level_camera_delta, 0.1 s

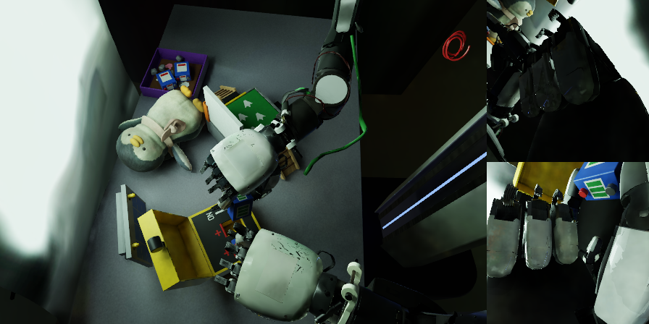R -6 552 204, 5 80 -60, 87 25 42, 39, tips 41 104 69, 45 40 75, 24 75 5, 38 73 -10, 51 70 -25. L 25 490 97, -6 67 74, -92 -32 21, 35, tips 34 -99 76, 37 -39 78, 22 -73 12, 37 -72 -1, 51 -71 -14. Camera 678, 0 89 46, 100 0 0

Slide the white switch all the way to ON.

R495508491503497501461l500500500 L500500500500500500506t500501500i500500500
